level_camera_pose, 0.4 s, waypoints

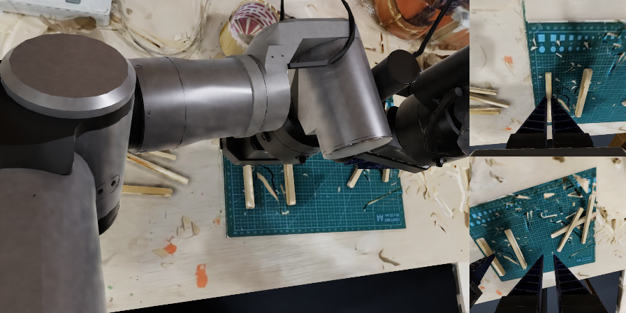R 406 639 158, 2 100 5, 99 -1 -17, 21. L 255 683 159, 4 100 0, 100 -4 8, 9. Camera 703, 32 92 22, 95 -33 0
R601660290502600505599499483021 L564671290504600500600496508009

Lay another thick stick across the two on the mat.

R602660290502600505599499483023 L564666289505600500600495507023
